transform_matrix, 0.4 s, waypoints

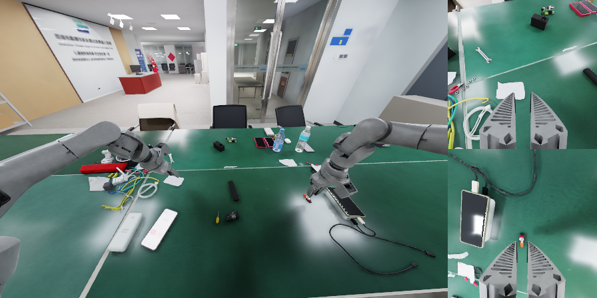R 446 -429 71, 16 -8 -98, -23 97 -11, 27. L 555 311 106, 42 -14 -90, -31 -95 0, 42. Base. Camera 50 27 647, 81 0 -58, -1 -100 -1
right matrix: -0.961 -0.226 0.156 0.446 -0.241 0.967 -0.079 -0.429 -0.133 -0.114 -0.985 0.071; gripper: 0.027
left matrix: 0.856 -0.309 0.415 0.555 -0.277 -0.951 -0.137 0.311 0.437 0.002 -0.899 0.106; gripper: 0.042
base: 0.000 0.000 0.000

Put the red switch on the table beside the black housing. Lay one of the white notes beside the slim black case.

right matrix: -0.965 -0.202 0.165 0.453 -0.216 0.974 -0.072 -0.428 -0.146 -0.105 -0.984 0.047; gripper: 0.028
left matrix: 0.859 -0.289 0.422 0.560 -0.261 -0.957 -0.126 0.311 0.440 -0.001 -0.898 0.078
